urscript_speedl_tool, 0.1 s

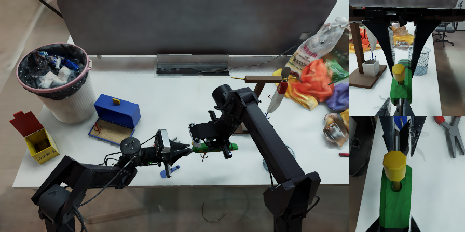R 122 708 369, -30 95 -7, -18 2 98, 24. L 45 709 358, 98 -2 20, 20 -5 -98, 11. Camera 867, 1 82 57, 100 -1 0

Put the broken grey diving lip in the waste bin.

speedl(in_tool([0.000, 0.000, 0.000, 0.00, 0.00, 0.00]), a=5) # right
rq_move(255) # right
speedl(in_tool([0.000, 0.000, 0.000, 0.00, 0.00, 0.00]), a=5) # left
rq_move(255) # left
